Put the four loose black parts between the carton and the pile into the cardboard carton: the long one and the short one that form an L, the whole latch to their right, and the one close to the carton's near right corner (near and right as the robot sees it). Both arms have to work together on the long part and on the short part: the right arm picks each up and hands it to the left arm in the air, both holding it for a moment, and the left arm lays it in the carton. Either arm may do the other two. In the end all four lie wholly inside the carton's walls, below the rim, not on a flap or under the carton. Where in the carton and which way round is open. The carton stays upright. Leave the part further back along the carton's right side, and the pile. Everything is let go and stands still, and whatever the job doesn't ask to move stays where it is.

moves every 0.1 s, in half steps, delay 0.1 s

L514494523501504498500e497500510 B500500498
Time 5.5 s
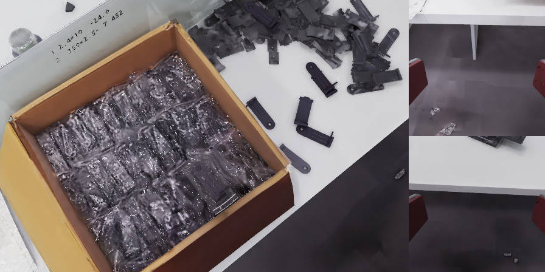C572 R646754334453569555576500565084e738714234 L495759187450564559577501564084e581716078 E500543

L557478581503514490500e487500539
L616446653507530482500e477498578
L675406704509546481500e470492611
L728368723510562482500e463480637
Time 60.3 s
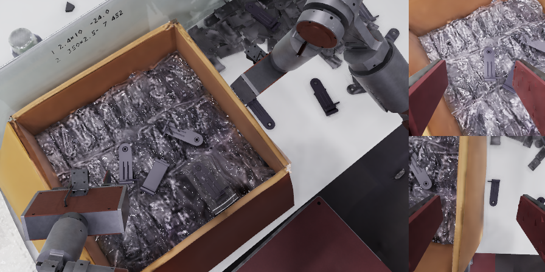C572 R530702345484597520577500563059e605683317 L452702296495578562600500507051e452686180 E500543

R506516508499502502500e510510498
R526560525496506502500e537540497
R557614544495512503500e575572493
R592656555495516503500e612596483
R628684557494518500500e640602470
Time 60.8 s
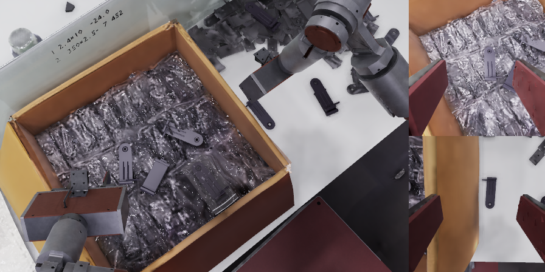C572 R538719351483597518581503559059e615691315 L451702296495578562600500508051e453686179 E500543

R654686554498520499500e656594460
R673676544501518496500e662580452
R671646531504514493500e651558453
R642606522505510494500e622536460
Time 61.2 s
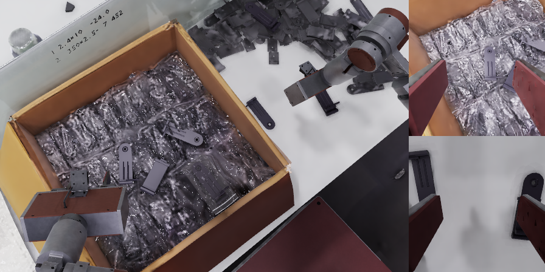C572 R569756362486597520588503548059e644709308 L451702296495578562600500508051e453686179 E500543

R589558513504506495500e575518475
R537524503e530506489
R506504500
hold
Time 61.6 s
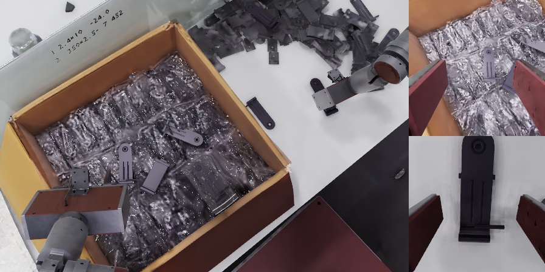C572 R586767364489597523590499544059e659714303 L452702297495578562600500507051e452686180 E500543

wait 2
R497508503500502500500
R495516506500506500500
R495518503
R495518503500504500500
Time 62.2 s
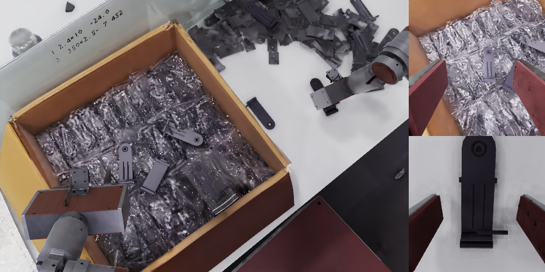C572 R585769365489597523591500542059e659714303 L452702297495578562600500507051e452686180 E500543

R497518503
R499516502
R500512500
R498508499
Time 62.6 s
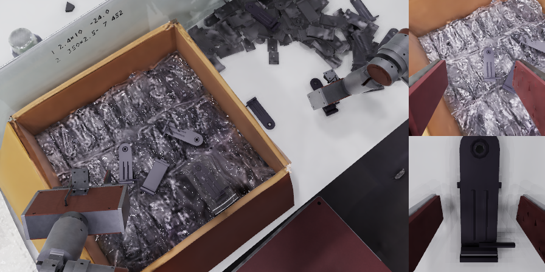C572 R584772366490597524591500541059e658714302 L452702297495578562600500507051e452686180 E500543

R498504499500500500460
R500502500500500500460
R500500500500500500460
R500500500500500500469
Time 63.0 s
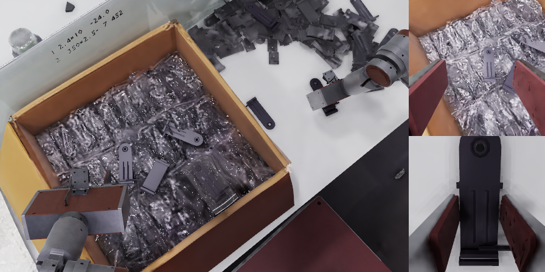C572 R584772366489597524591500541032e658714302 L452702297495578562600500507051e452686180 E500543

R501500498500500500469
R501500498500500500469
R500478500
R500454500
R497426497
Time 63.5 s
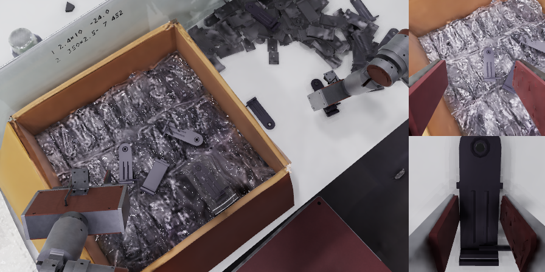C572 R584770365490597523591500541032e657713303 L452702297495578562600500507051e452686180 E500543

R491404495
R470404483502496501490
R453414468500492500490
R437424457500488500490
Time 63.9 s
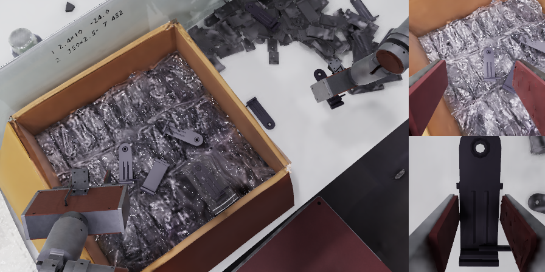C572 R581751363490597523591500542032e651711306 L452702297495578562600500507051e452686180 E500543

R431434452500488500490
R429436447500488500490
R429436447502488501490
R429438450500488503490
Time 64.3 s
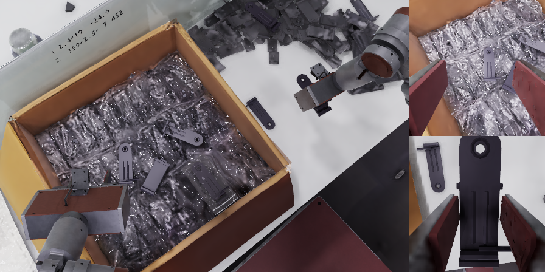C572 R566737352488597522586499550032e637707307 L452702297495578562600500507051e452686180 E500543

R429436450499488502490
R429436450500486500490
R428434449500486500490
R431436449500488500490
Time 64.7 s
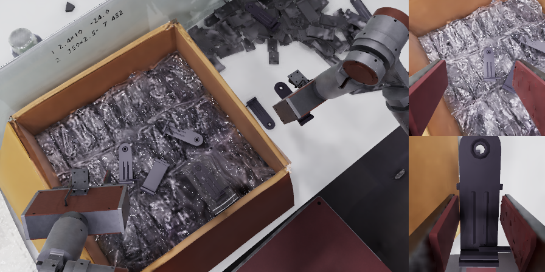C572 R551723341485597521581500558032e623701307 L452702297495578562600500507051e452686180 E500543

R428434446502488501490
R429436447502488501490e437452509
R431436449500488500490e440446515
R438442458500488500490
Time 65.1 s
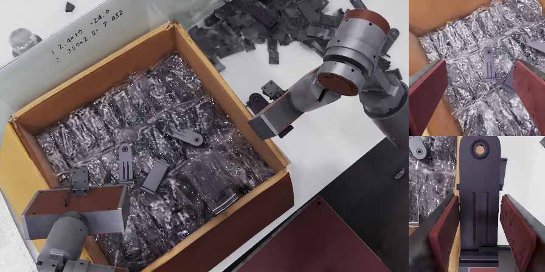C572 R536710330483597520576500565032e609691306 L452702296495578562600500507051e452686180 E500543

R447450463502490501490
R471474478
R492492494e495492509
Re502498513
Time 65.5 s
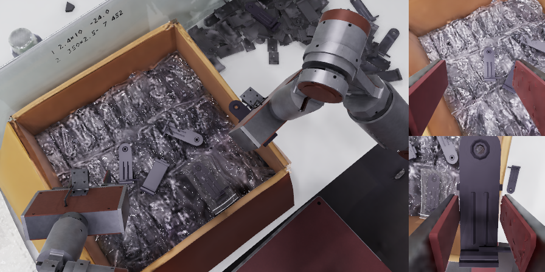C572 R527702323482596519572500570032e600684306 L452702296495578562600500507051e452686180 E500543

hold
hold
hold
R493510496e500500500
R468536486500498500490e500502494
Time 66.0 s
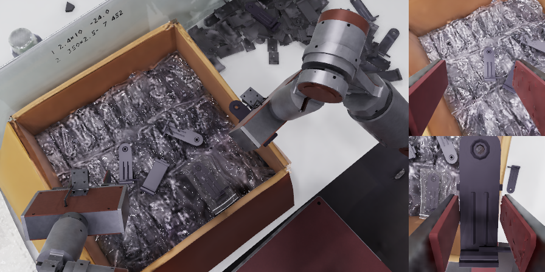C572 R527702323482597519572500569032e601684307 L452702296495578562600500507051e452686180 E500543

R442572469e498504487
R431602454500496500490e497506482
R432620450e497506479
R442628451e495506478
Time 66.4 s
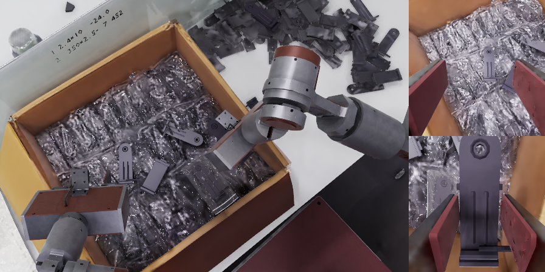C572 R515720317482596519571500570032e600685305 L452702296495578562600500507051e452686180 E500543

R457622455498502499490e495504478
R472598468e496502483
R486560483e499502492
R495522493e500500497
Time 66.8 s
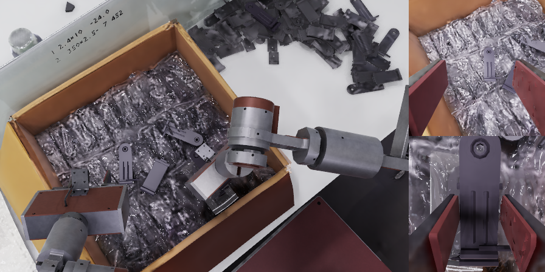C572 R507742309482597519572500570032e600686301 L452702296495578562600500507051e452686180 E500543

R498504499
hold
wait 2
R500500500500502500521
R500500500500502500521
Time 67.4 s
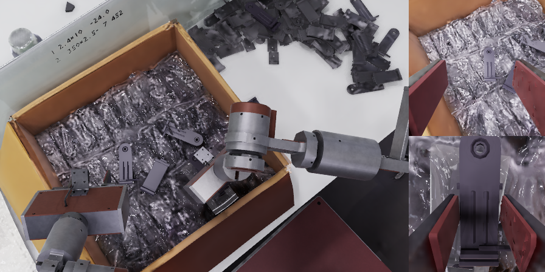C572 R506744308482597518572500570035e600686300 L452702296495578562600500507051e452686180 E500543

R500500500500500500514
hold
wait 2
R501480498
R501462498
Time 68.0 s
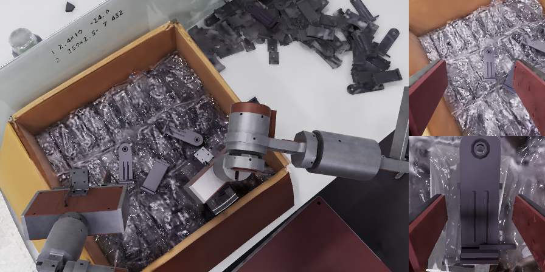C572 R507744308483597518572500569052e600685300 L452702296495578562600500507051e452686180 E500543

R507438498
R513416498
R514410499
R517412499e488476529
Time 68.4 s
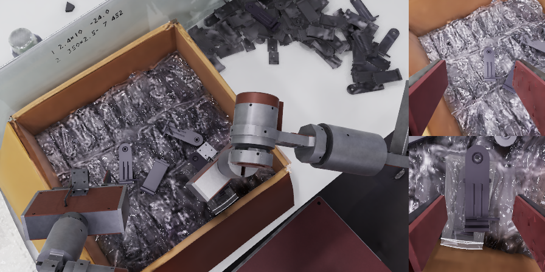C572 R509727307483597518572500570052e597682303 L452702296495578562600500507051e452686180 E500543

R517412499e485472530
R517414499
R515424497
R511434499
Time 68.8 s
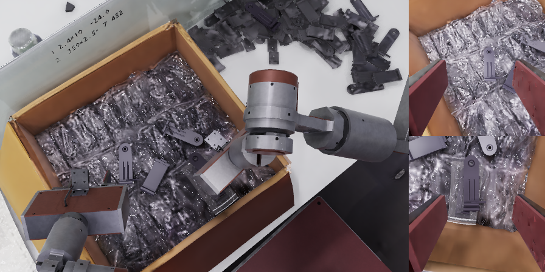C572 R512711307483597519572499569052e595678307 L452702296495578562600500507051e452686180 E500543

R506466500
R500492500
hold
hold
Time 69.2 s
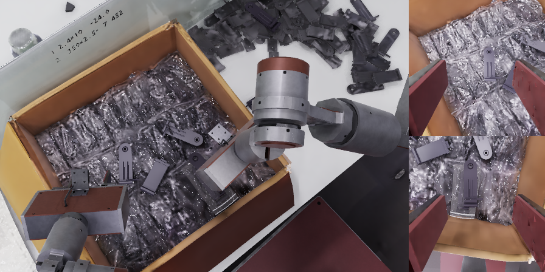C572 R513704307482597519572500570052e593675308 L452702296495578562600500507051e452686180 E500543

hold
hold
hold
hold
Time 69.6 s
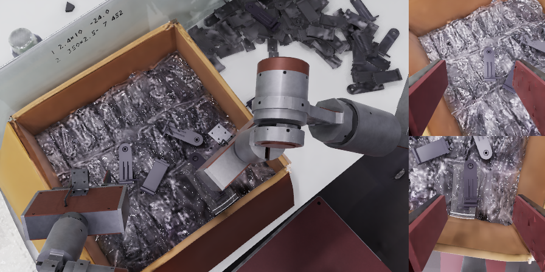C572 R513704307482597519572500570052e593675308 L452702296495578562600500507051e452686180 E500543

hold
hold
hold
hold
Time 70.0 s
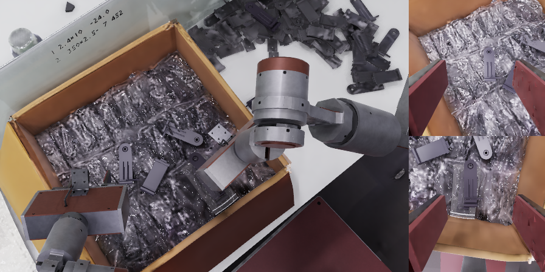C572 R513704307482597519572500569052e593675308 L452702296495578562600500507051e452686180 E500543

hold
hold
hold
hold
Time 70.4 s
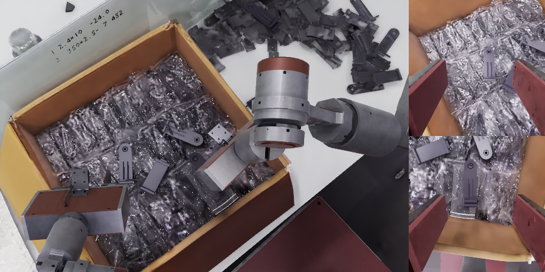C572 R513704307482597519572500570052e593675308 L452702296495578562600500507051e452686180 E500543

done
